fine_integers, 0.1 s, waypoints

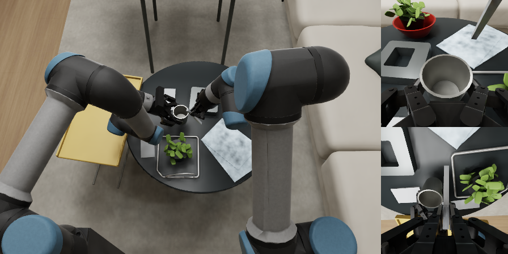R 532 -39 192, 8 43 -90, -99 13 -3, 9. L 585 19 70, 0 -82 -57, -100 0 0, 61. Camera -114 -2 1284, 47 -2 -88, 0 -100 2
53165,-3867,19241,-18282,20639,3847,926,58515,1917,7013,16374,-16428,8543,6135

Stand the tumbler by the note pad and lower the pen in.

57394,-10,19987,-15990,18942,6405,33,58310,1537,2999,16367,-16400,8546,2141
